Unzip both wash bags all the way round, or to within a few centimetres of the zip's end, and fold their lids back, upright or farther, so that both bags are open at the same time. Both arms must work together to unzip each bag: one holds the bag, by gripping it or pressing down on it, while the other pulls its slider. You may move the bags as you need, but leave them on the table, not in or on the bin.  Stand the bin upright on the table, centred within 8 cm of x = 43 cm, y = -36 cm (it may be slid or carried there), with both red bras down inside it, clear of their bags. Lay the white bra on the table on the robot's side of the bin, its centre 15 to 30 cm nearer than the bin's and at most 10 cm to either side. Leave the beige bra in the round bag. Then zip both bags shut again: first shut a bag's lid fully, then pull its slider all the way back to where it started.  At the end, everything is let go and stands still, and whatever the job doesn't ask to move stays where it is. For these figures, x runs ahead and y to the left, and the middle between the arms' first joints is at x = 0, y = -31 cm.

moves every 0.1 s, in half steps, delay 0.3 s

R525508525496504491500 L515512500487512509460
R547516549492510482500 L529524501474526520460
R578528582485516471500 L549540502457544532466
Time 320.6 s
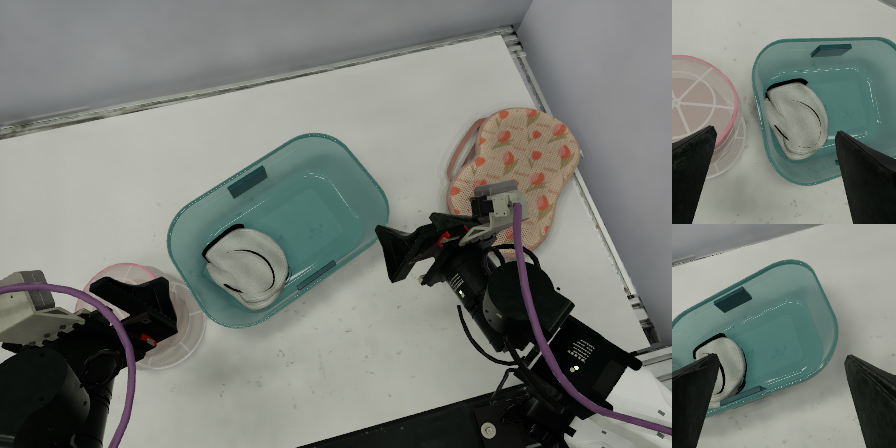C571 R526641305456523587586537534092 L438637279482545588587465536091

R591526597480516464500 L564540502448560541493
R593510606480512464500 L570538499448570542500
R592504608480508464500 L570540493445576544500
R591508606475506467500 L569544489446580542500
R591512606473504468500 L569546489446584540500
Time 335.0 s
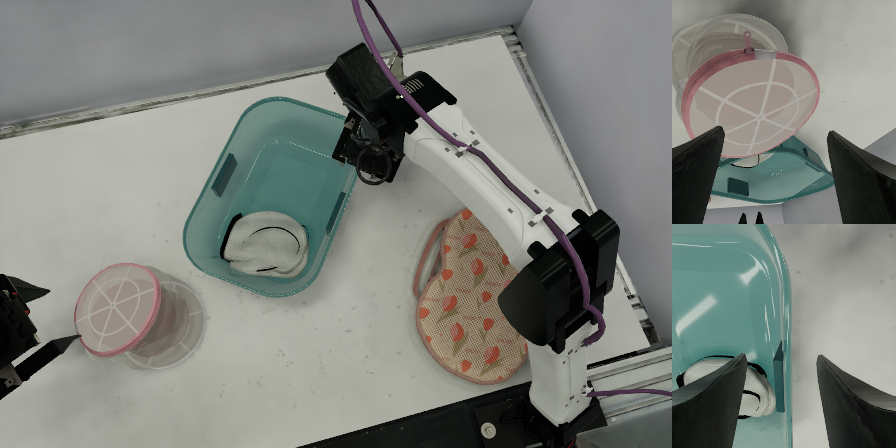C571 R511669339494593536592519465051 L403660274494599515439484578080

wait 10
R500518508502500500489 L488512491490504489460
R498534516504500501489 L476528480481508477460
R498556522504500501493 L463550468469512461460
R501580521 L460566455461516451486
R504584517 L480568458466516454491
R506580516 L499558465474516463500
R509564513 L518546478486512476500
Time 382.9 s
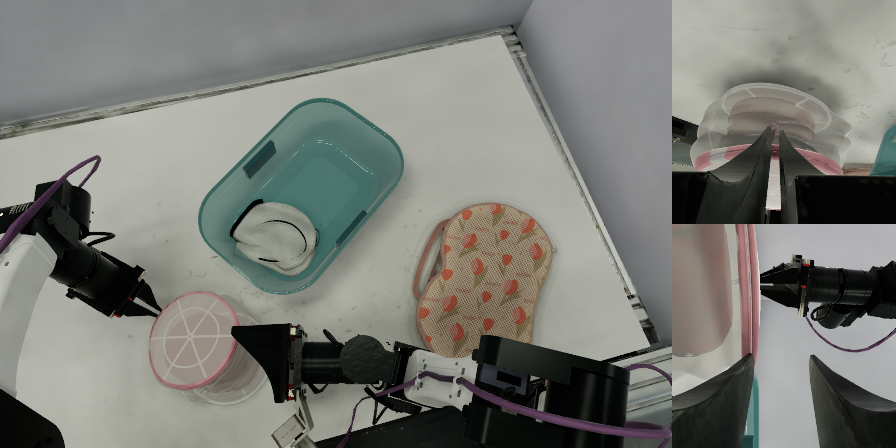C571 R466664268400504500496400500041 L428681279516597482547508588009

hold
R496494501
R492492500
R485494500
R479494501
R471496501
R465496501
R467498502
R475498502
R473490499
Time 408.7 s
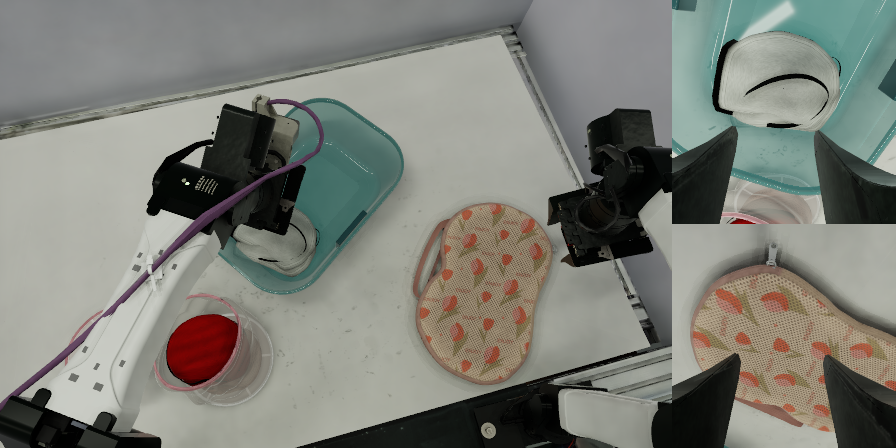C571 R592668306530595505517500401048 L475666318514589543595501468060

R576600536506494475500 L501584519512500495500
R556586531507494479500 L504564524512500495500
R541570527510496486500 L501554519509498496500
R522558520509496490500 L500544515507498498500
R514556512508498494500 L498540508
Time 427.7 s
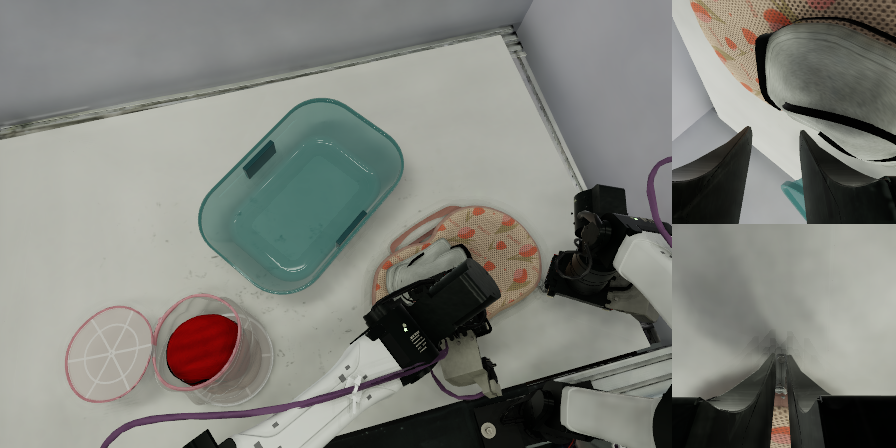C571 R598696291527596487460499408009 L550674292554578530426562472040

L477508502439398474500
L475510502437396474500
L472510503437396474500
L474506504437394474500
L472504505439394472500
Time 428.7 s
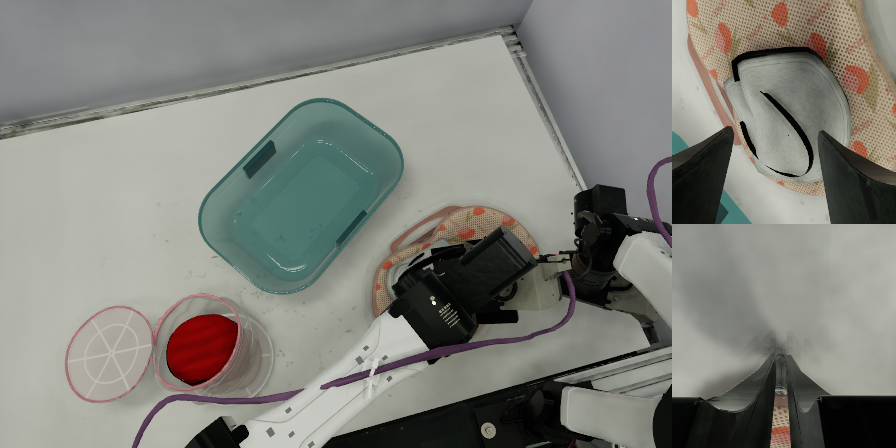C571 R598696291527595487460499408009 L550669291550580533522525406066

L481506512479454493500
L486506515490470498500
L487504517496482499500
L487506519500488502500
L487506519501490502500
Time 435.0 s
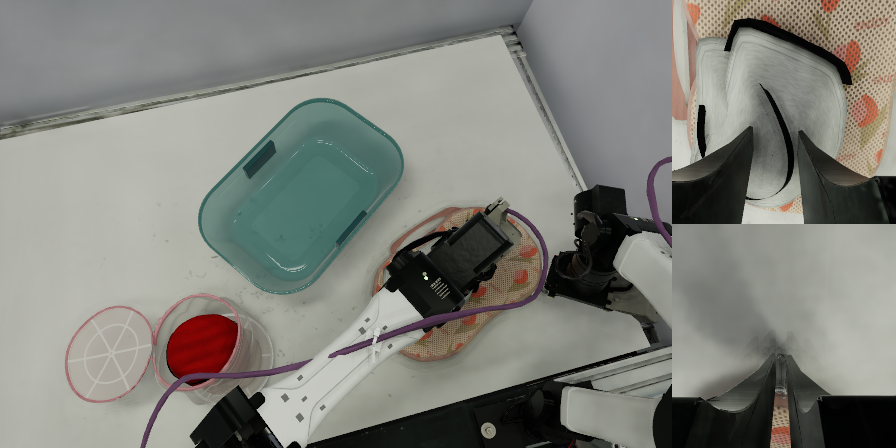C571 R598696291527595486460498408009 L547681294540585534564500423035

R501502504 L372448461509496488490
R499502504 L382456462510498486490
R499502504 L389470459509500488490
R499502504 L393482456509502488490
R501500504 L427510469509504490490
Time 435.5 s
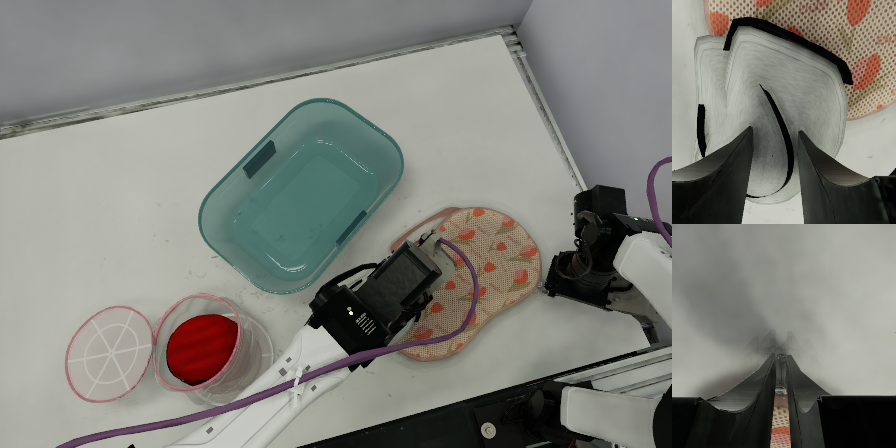C571 R598696291527595486460498408009 L518679280534589531567501425035

L459536481507504489490
L490546498506504491490
L502546500506504491490
L506532508506504491490
L506528508504502493490
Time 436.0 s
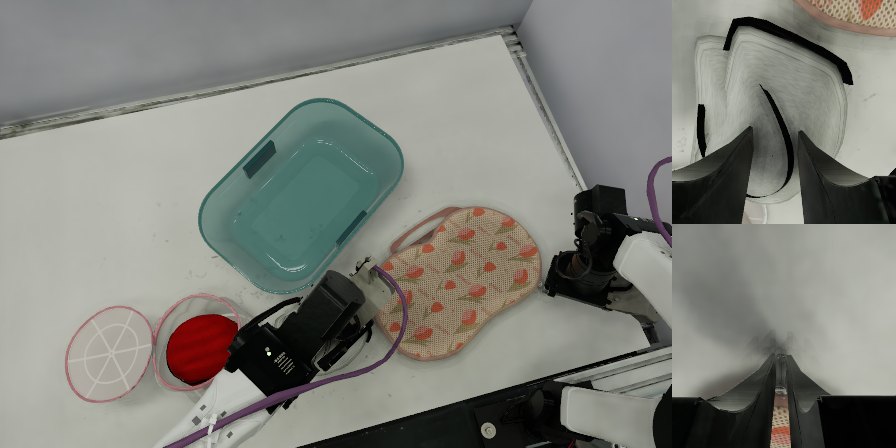C571 R598696291527595487460499408009 L500683272535588533568501426035

L505520505501502496514
L500514502499502498513
L499508498499502498513
L497508495
L493508494
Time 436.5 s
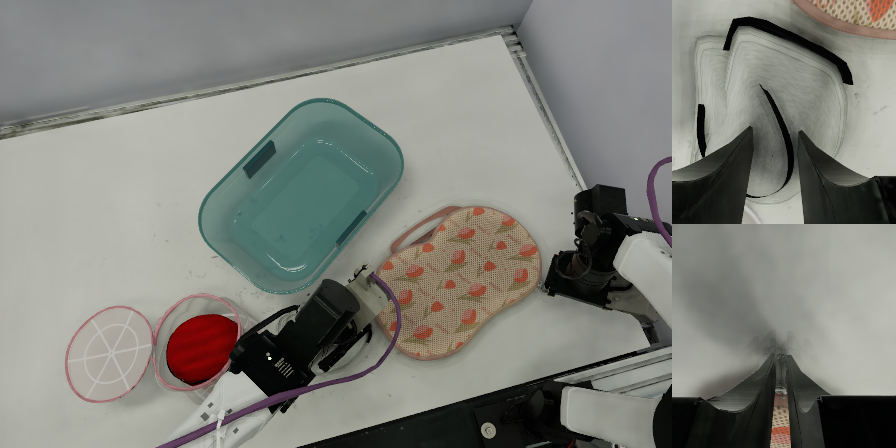C571 R599696291527595487460499408009 L501688273538585536567501426040

L492510492
L492510492
L495506495
hold
hold
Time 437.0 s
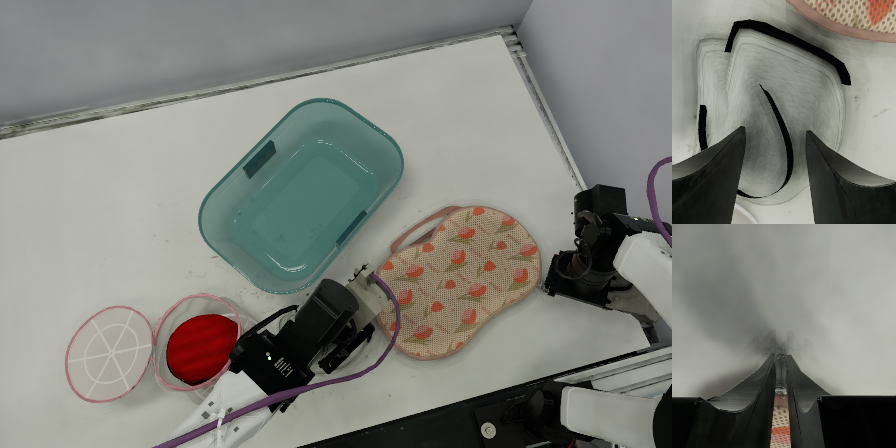C571 R599696292527595487460499408009 L501689273539585536567501425047

hold
L500490500
L500480500
L502458500
L504436501
L509412506
L514392510
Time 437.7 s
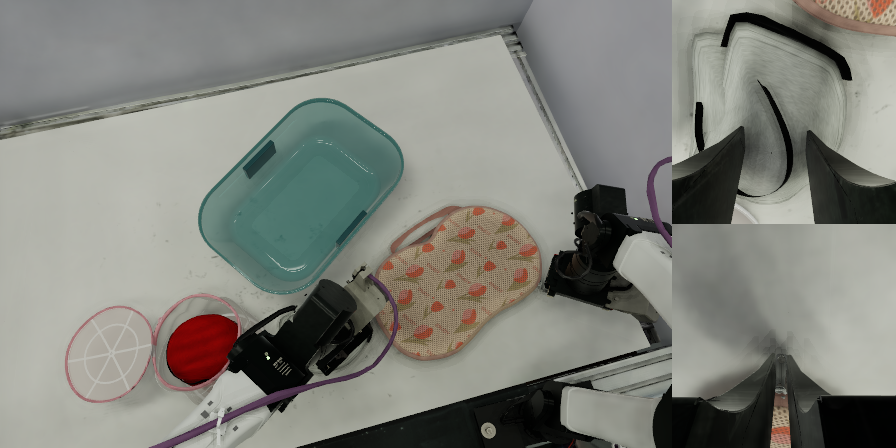C571 R599696292527595487460499408009 L501690273539586534566500425047

L509410504
L502436499
L498462493
L500472494
L502470499
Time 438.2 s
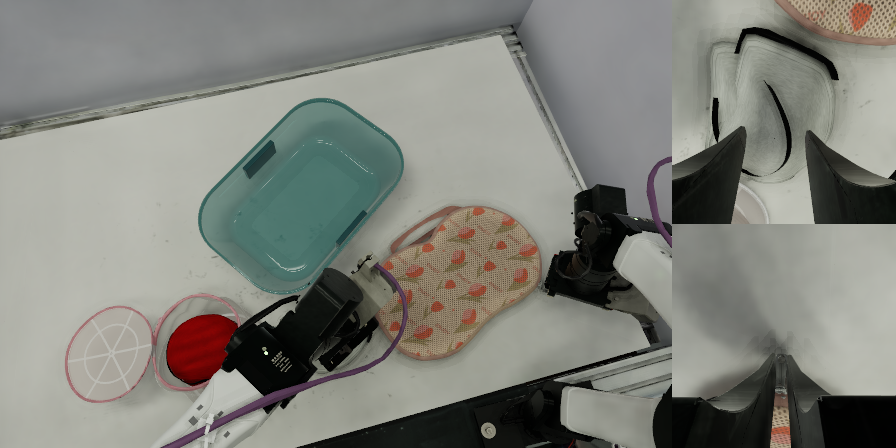C571 R599696292527595487460499408009 L502680274539586534566500425047

L506468501
L507468504
L507472504505500497500
L505482503
hold
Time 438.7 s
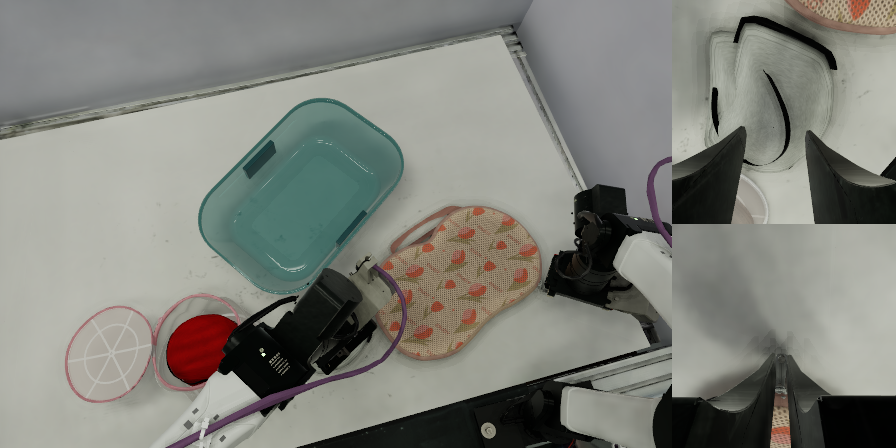C571 R599696292527595487460499408009 L501679273537587533566500425047

L498504500
L498506500
L498506500
L500506502
L500506502
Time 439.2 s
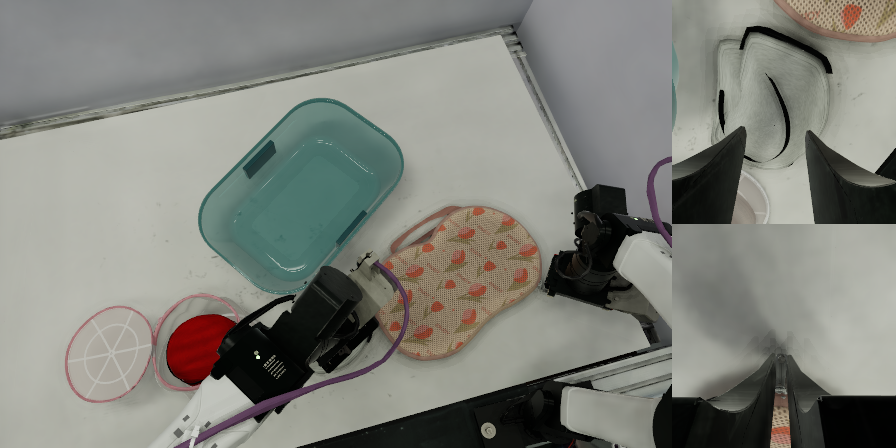C571 R599696292527595487460499408009 L502675274539585535566500425047

L500506500
L500506500
L500506500
L500506500
L500506500
L500506500
L500504500
L500504500
L500504500
L500504500
L527506507510526509460
L552508515521552516460
L577510524533576523465
L589504531541590525494
L588496537545594526500
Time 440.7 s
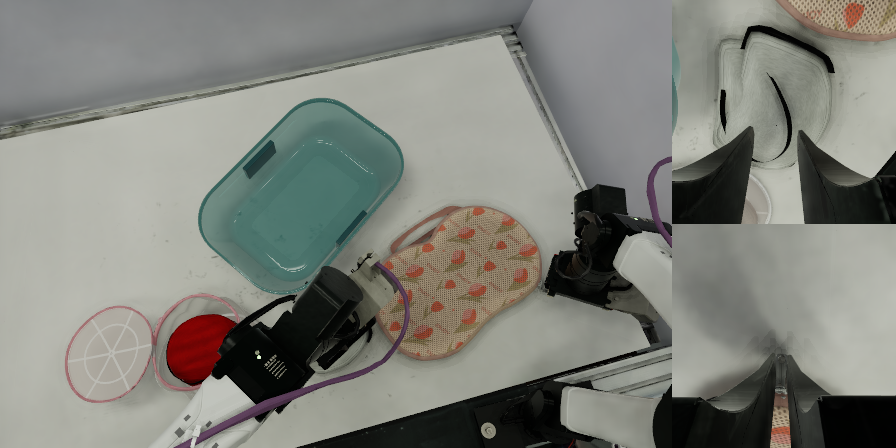C571 R599696292527595487460499408009 L502676274538586534564503423020

L587492539547596526500
L587492541549598527500
L585494538549598527500
L586496536549598525500
L586498534549598525500
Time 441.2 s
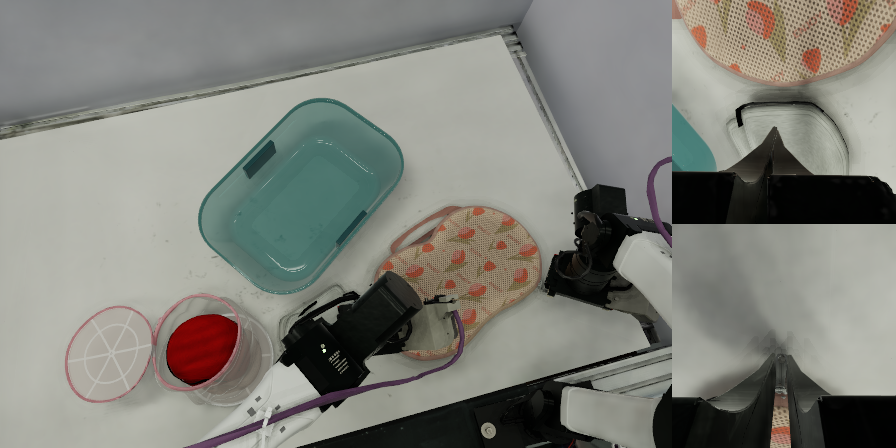C571 R599696292527595487460499408009 L518679277542585530515526405000

L589496533552600523500
L592496529552600523500
L594496528552600523500
L596496527550600521500
L583496521543588517500
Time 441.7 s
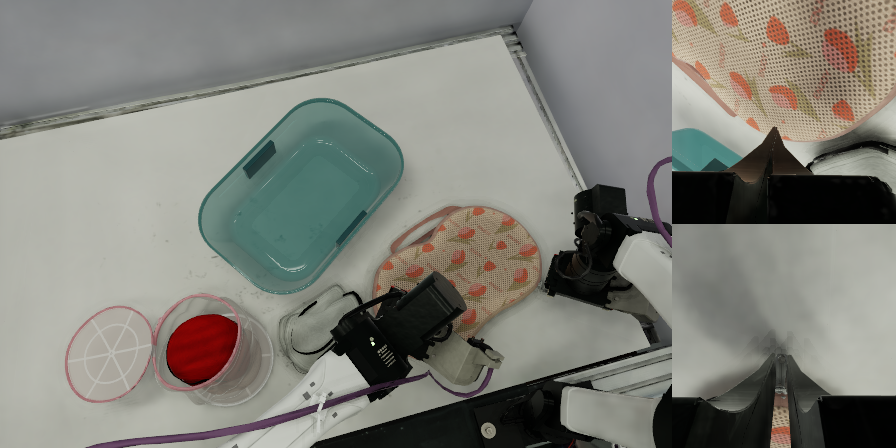C571 R599696292527595487460499408009 L532680283545585529464547419000

L570496516537576516500
L546510506524554510500
L532524498514534503500
L520542493506522501500
L515558491500514500500
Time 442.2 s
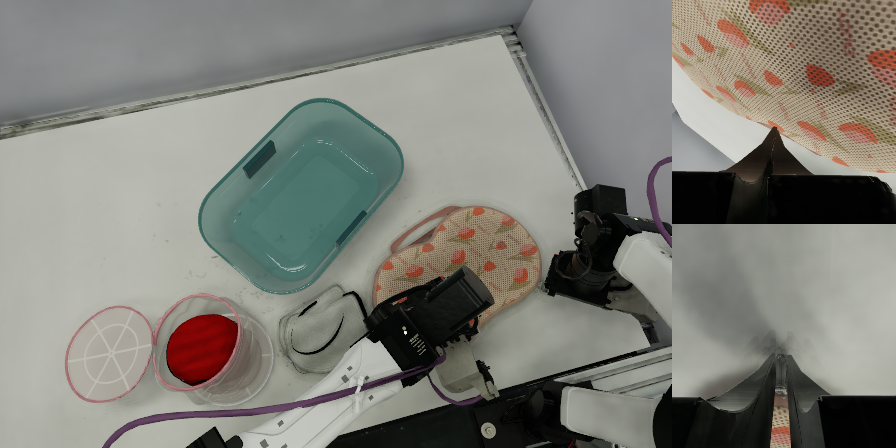C571 R599696292527595487460499408009 L546681289548583527425555464000

L507576487498510501500
L504586484495508503500
L488592474487506509500
L476594463482504514500
L452608445473502526500
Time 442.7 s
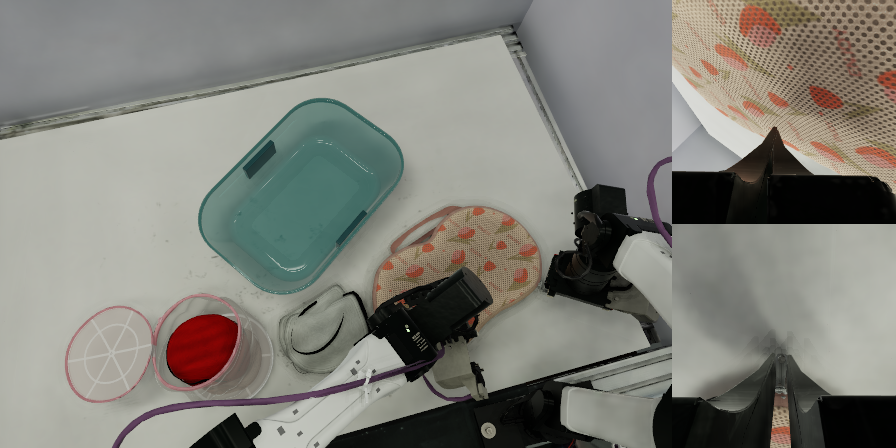C571 R599696292527595487460499408009 L549687290550582527420556478000

L426640425462500538500
L399668404450500549500
R498500500 L374696385441498561500
L345718364430496573500
L315744342421494585500
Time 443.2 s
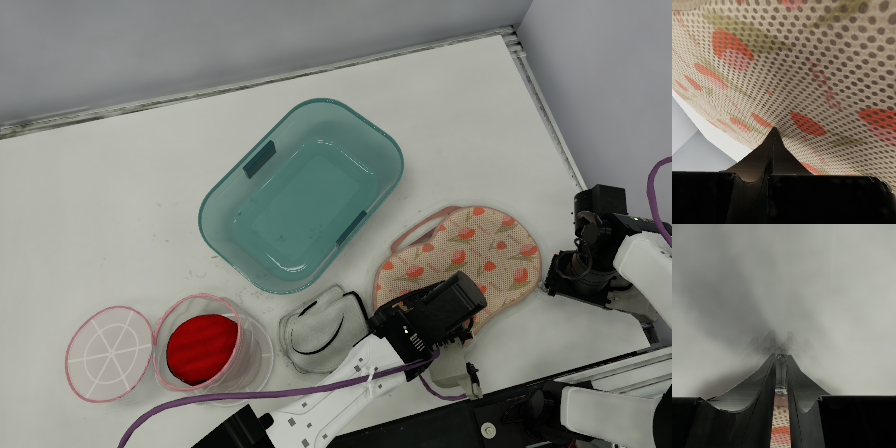C571 R599696292527595487460499408009 L550691290551582528420556479000

L317742342421494585500
L319738343421494583500
L321736345421494583500
L321736345421494583500
L321736345421494583500
L321736345421494583500
L321736345421494583500
L321736345421494583500
R505502512498490500493 L321736345421494583500
R512504526498480500493 L321736345421494583500
R517504548500460500493 L321736345421494583500
R521500571500442498493 L321734345421494583500
R519498587502428499493 L321732345423494584500
R517498595502420499493 L321732345423494584500
R508498597502416499493 L321732345423494584500
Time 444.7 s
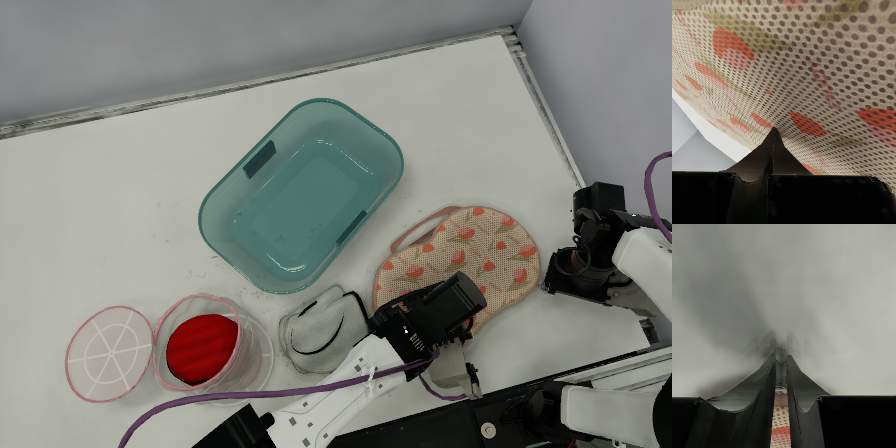C571 R599697292527595487463498407009 L550692290550582528420556479000

R502498598503414497492 L321732345421494583500
R492498597505412497492 L321732345421494583500
R484500595504412499492 L321732345423494584500
R476500593504412501492 L321732345423494584500
R466500593501412502492 L321732345421494583500
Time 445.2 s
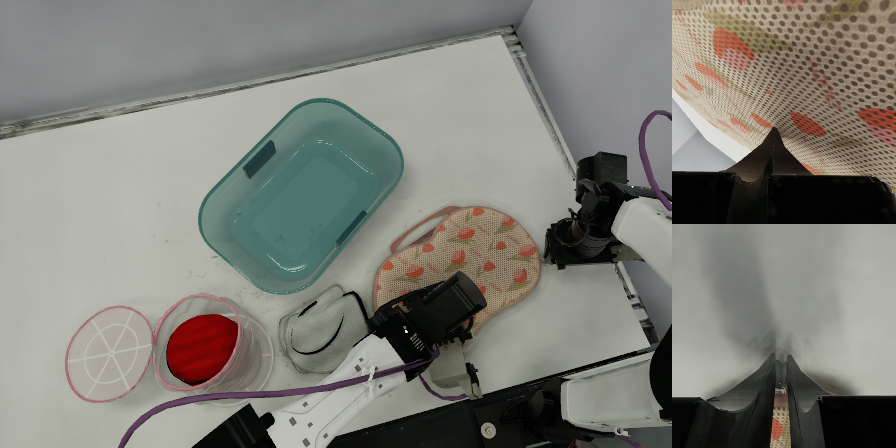C571 R601697307530595499503498400009 L550692290550582528420556479000

R459500589504412501492 L321732345421494583500
R454500585504412501492 L321732345423494584500
R445502579504412501492 L321732345423494584500
R440502575503412503492 L321732345421494583500
R431502569503410503492 L321734345421494583500
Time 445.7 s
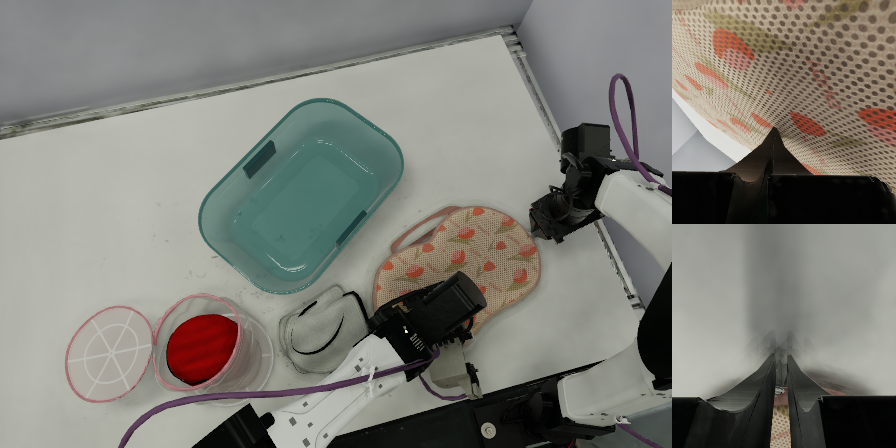C571 R598697320527596510542498409009 L550692290550582528420556479000

R426502562503410503492 L321732345421494583500
R424502555503410503492 L321732345423494584500
R420502548501410504492 L321732345423494584500
R416502538501410504492 L321732345423494584500
R414504530501410504492 L321732345421494583500
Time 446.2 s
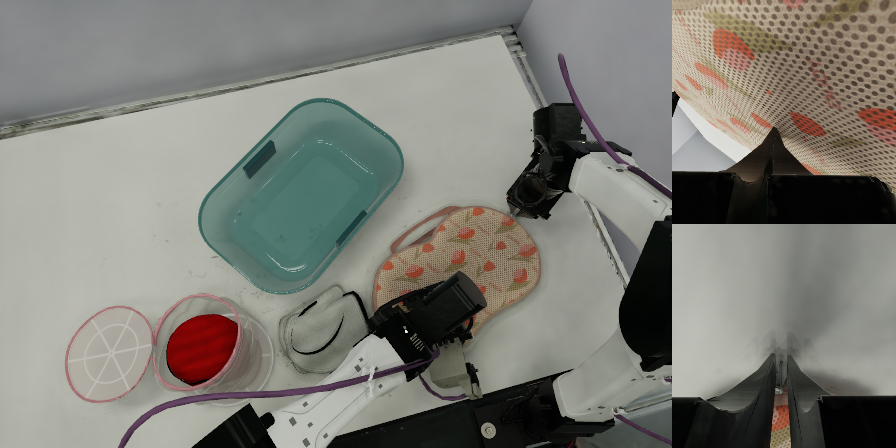C571 R589697331521595522577498437009 L550692290550582528420556479000

R411502519501412504492 L321734345421494583500
R409504510499412504492 L321732345421494583500
R408504497497414503492 L321732345423494584500
R408504487495414503492 L321732345423494584500
R412504473495414505492 L321734345421494583500
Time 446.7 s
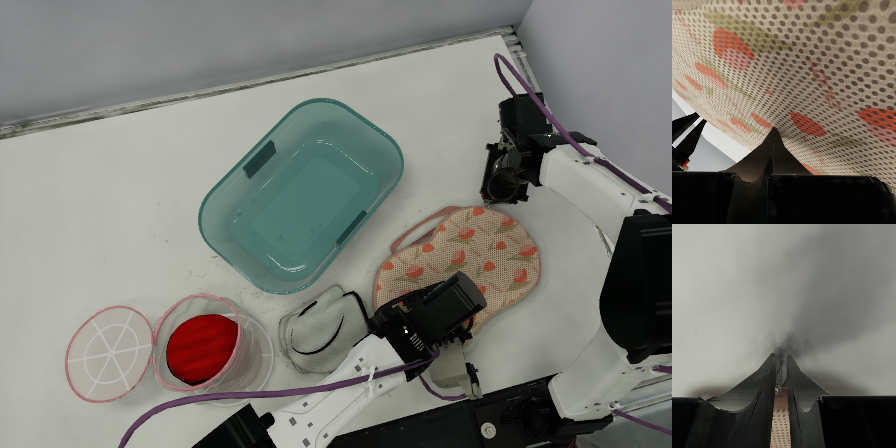C571 R574697337507595531598498482009 L550692290550582528420556479000

R416504466493414502492 L321732345423494584500
R423504456493420502492 L319734345423494584500
R426504448493426502493 L321732345423494584500
R430504443493434502493 L321732345421494583500
R433504438495438503493 L321732345421494583500
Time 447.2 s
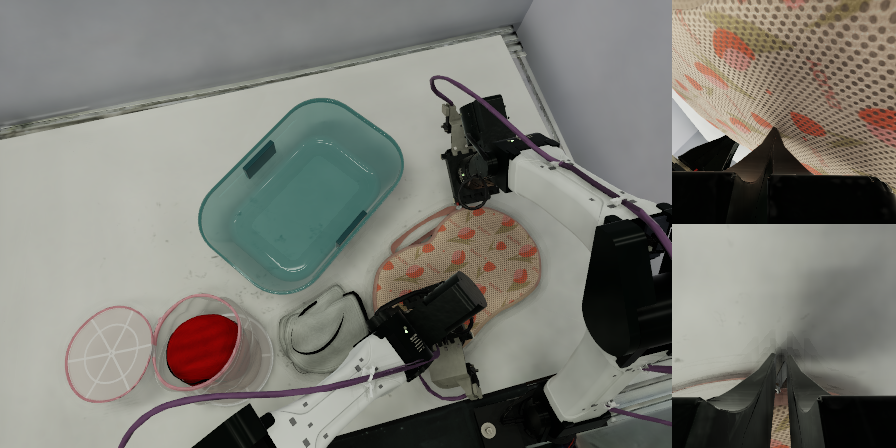C571 R559697336493595531596499527009 L550692290550582528420556479000

R433504438497450503493 L321732345423494584500
R432504435497460503493 L321732345423494584500
R430502435495470505493 L321732345423494584500
R430502433492476506493 L321732345423494584500
R438502437492482508493 L321732345423494584500
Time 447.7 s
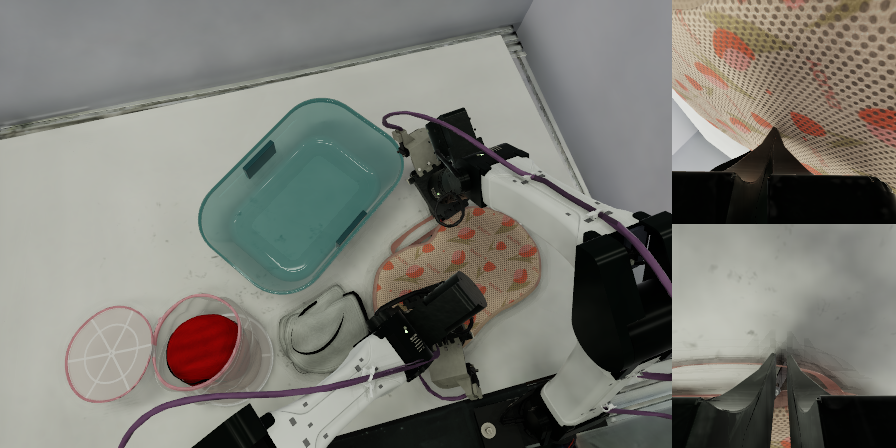C571 R547697329485595527581497558009 L550692290550582528420556479000

R443502440492486508493 L321732345421494583500
R459504450492492508493 L319732345421494583500
R473504458490498508494 L321732345423494584500
R485506463490500508500 L321732345423494584500
R496504476492502506500 L321732345423494584500
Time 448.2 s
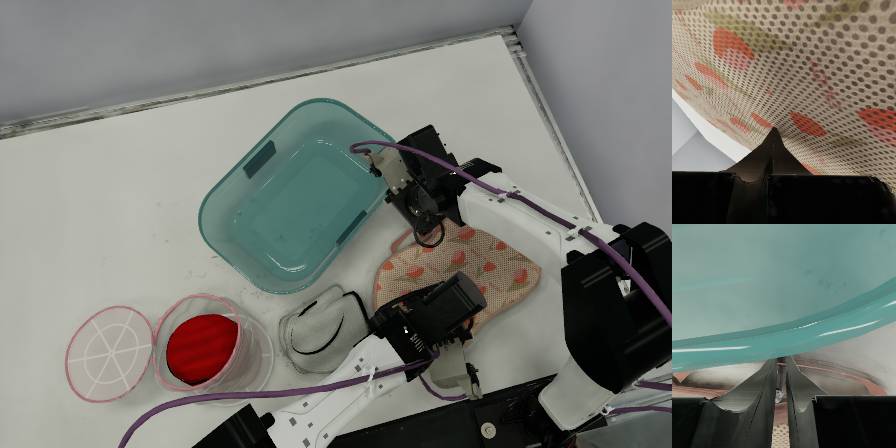C571 R538697324482595526572495569005 L550692290551582527420556479000

R494500492499500506500 L320732347423494584500
R500500500500500500500 L318732346423494584500
L319732345423494584500
L321734345423494584500
L319732345423494584500
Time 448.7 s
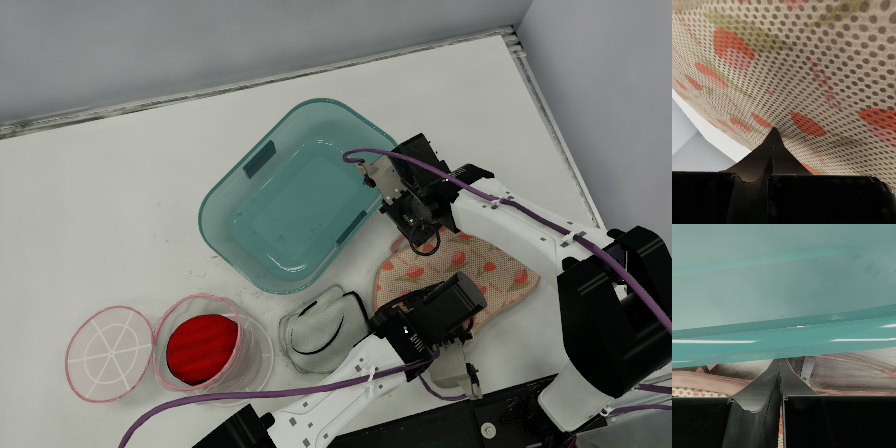C571 R536698318482596519572500570000 L550692290551582527420556479000

R501482502 L364664385441496561500
R499464504 L410596423461496542500
R505456514502504500530 L454528461480498522500
R504448532507506506530 L497466497498500501500
R506460541509510506526 L495436497
R511476546511512507500 L495406497
R508494543511510505500 L495412497
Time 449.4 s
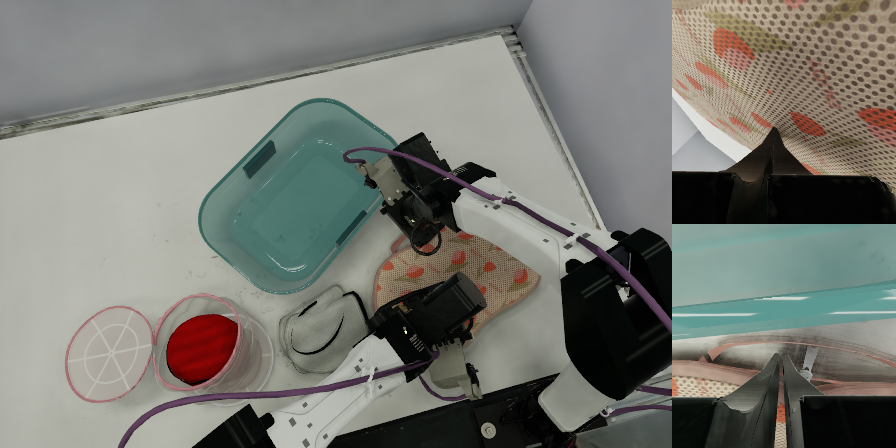C571 R537696317482597517572501570017 L550692290550582527420556479000

R501504537511506505500 L495424497
R494510533511502505500 L491442494
R492516531511502505500 L493454494
R495520528509502504500 L495454495
R498522522508502502500 L500452498
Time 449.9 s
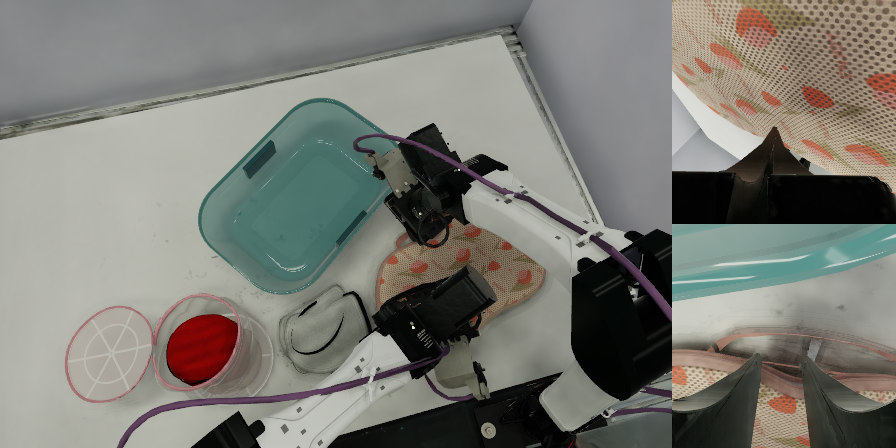C571 R539694319482597518575502566030 L550686290548584526419554478000

R499522520506502501489 L504458501501500494500
R499520518504502501489 L506476501
R500520516504502501492
R500520516 L499518496
R502520517 L497520495
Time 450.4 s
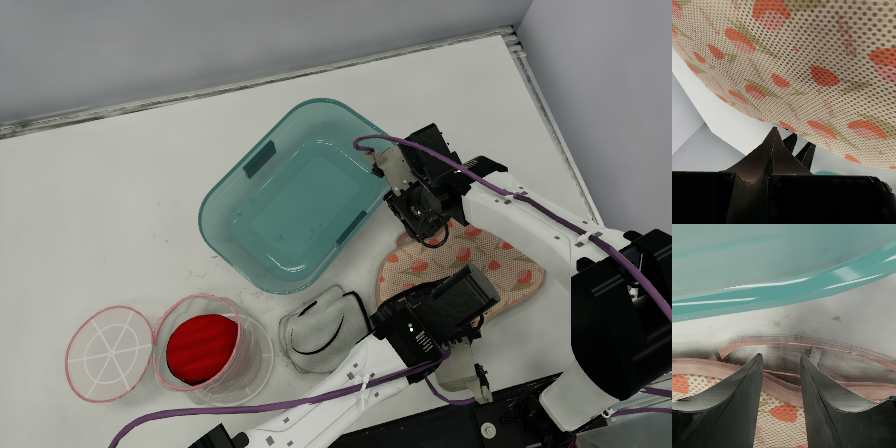C571 R538694320480596521575501566024 L549679290549583527419555478000

R503518513 L499518496
R502514507 L499518498
R501506504 L499518498
R500500502502500500481 L497516497
R500498502500498500481 L499516498
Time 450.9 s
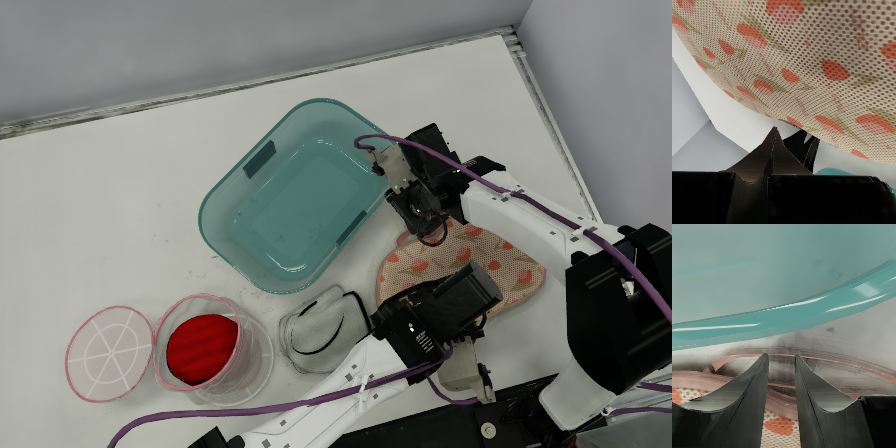C571 R538696322480595522575501566020 L550678290550583526420555479000

R500500500500498500489 L496516499
L496516499
L496516499
L499516498
L499516498
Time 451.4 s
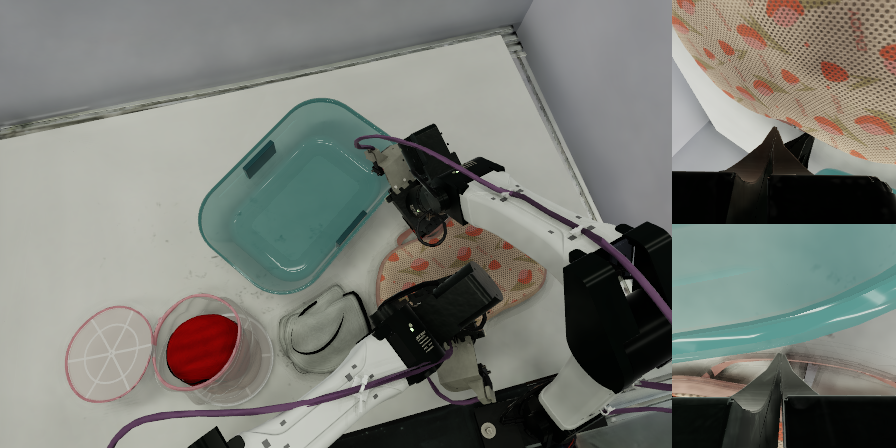C571 R538697322480595523575500566000 L550678290550583526420556478000

L498514500
L498514500
L498510500
L500504500
hold
L501496502
L501496502
L501496502
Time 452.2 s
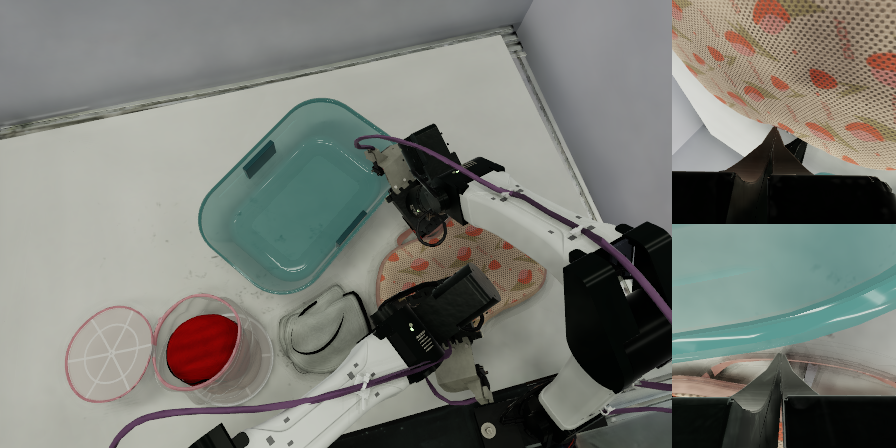C571 R538697322480595523575500566000 L549680289549584525419554478000

L501496502
L502496500
L504496501
L502496500
L501496502
L501496502
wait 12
R500474500
R500450500
R508422500500504500540
R511396507506506501540
R519390507509508504533
R527396501509510504500
R528414497507510504500
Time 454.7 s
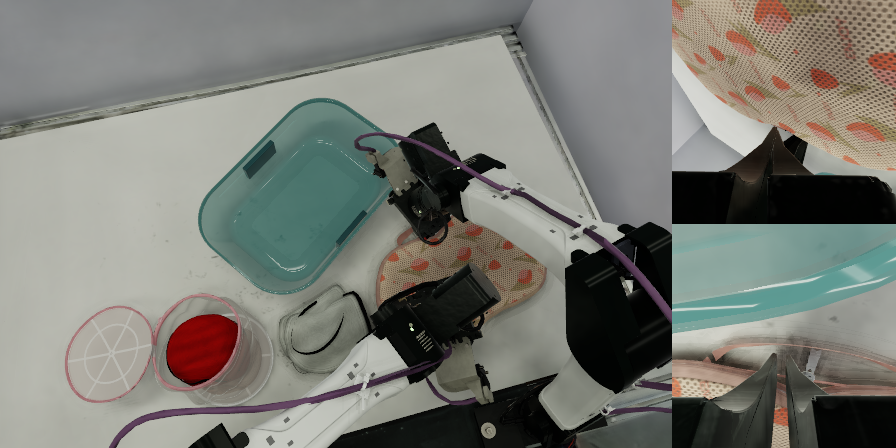C571 R540695320482597518575502566023 L549680289549583525419554478000

R522432495507510504500
R511448499507506504500
R499456504509504504500
R496464507509504504500
R494466509509502504500
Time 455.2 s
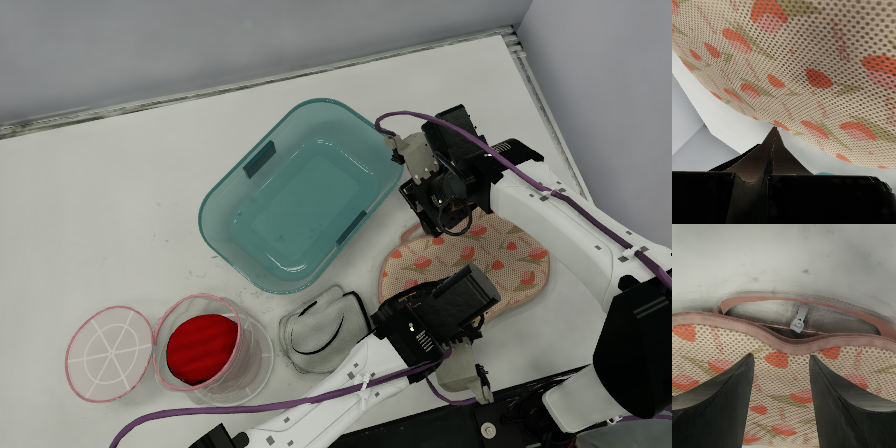C571 R545684319483597519579502562041 L549680289549583525419554478000

R494468509509502504500
R493466511509502504500
R493468511509502504500
R493474511507502504500
R494486509505502503500
R497496503
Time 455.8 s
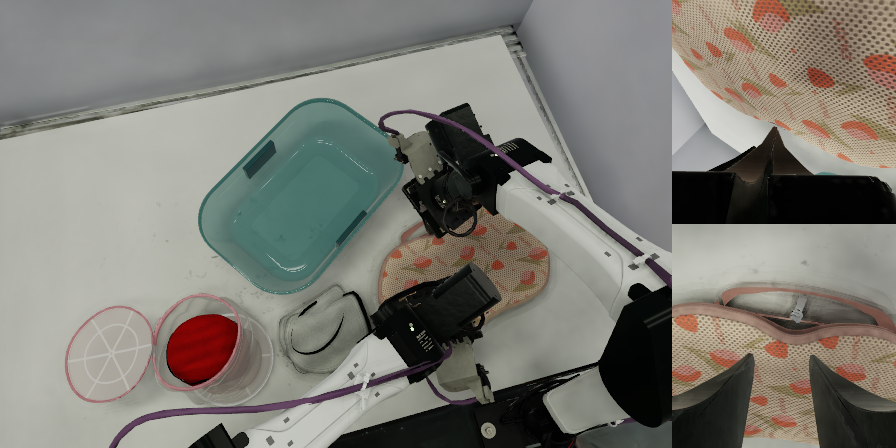C571 R545681319483596520579501562041 L549680289549583525419554478000

hold
R500504500
R500504500
R500504500
hold
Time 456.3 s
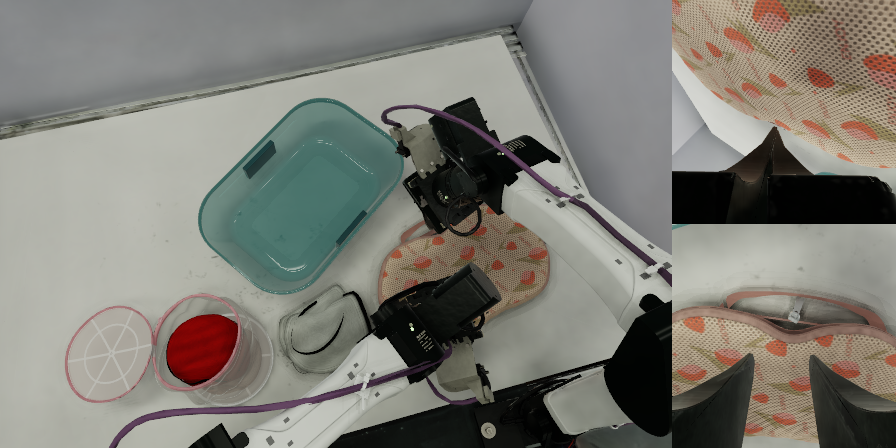C571 R545678320481595524579501561041 L549680289549583525419554478000

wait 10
R501516513500508498494
R502530523500516498494
R501548535498524500495
R504564540496530499500
R504568534498524500500
R500560525500516500500
R498552516502508500500
R501558504
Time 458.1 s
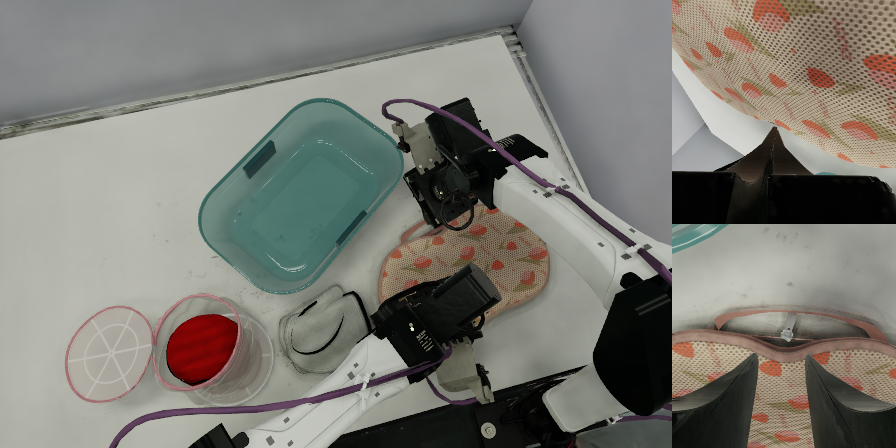C571 R545684324484596524585501553035 L549680289549583525419554478000

R503560495
R507556489497504497500
R506546491
R506538491
R504530493497502497485
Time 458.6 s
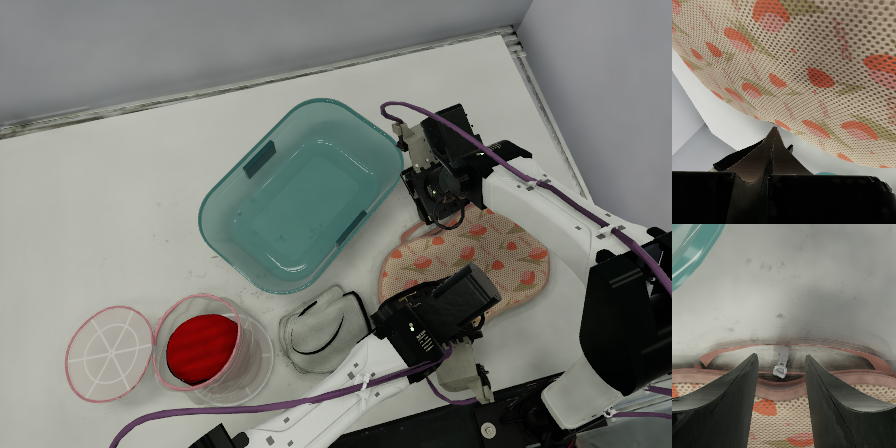C571 R544691327484595527587501550035 L549680289549583525419554478000

R504526491495502497485
R505526489493502496489
R505524487493502496500
R505524487495502497500
R505520489
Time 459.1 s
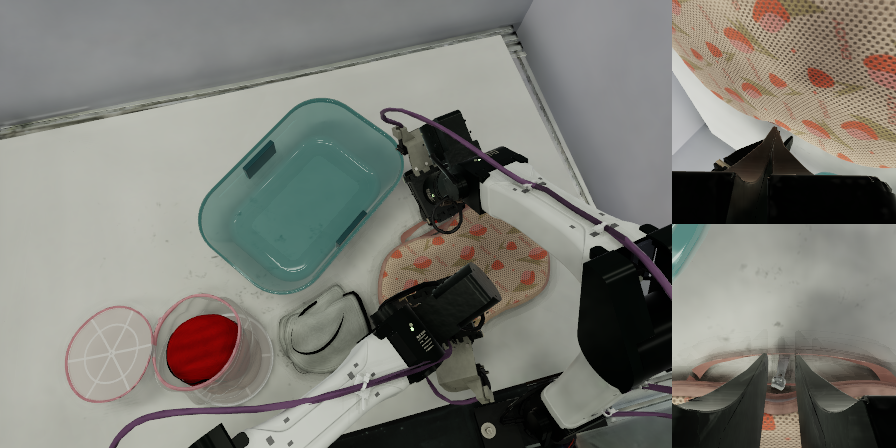C571 R544694328484594529587500549021 L549680289549583525419554478000

R504514491
R501506494
R499502498500500500481
R499500498500500500481
R500500500500500500489
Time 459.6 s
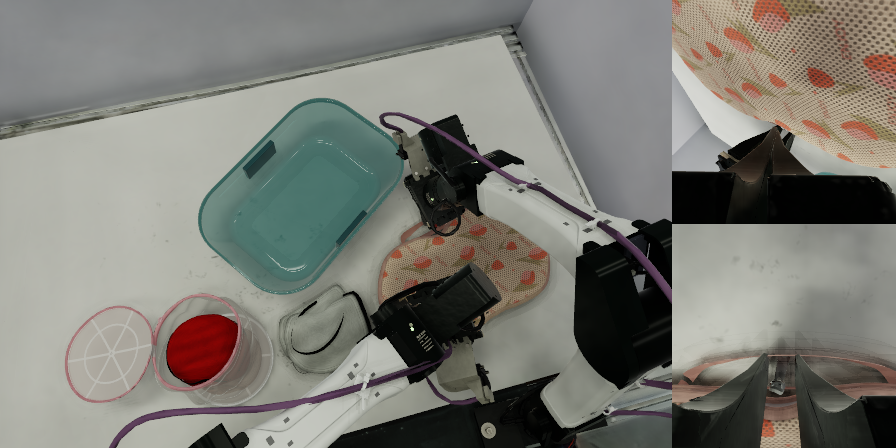C571 R545696326485595526588500548020 L549680289549583525419554478000

R500500500500500500492
R500500500500500500492
R500498500500500500492
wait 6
L521502491501506496500
R502496500 L541504484502510490500
R502494500 L539504485502510490500
R501492502 L533506486502510492500
R519492507500518500492 L521512489499508496500
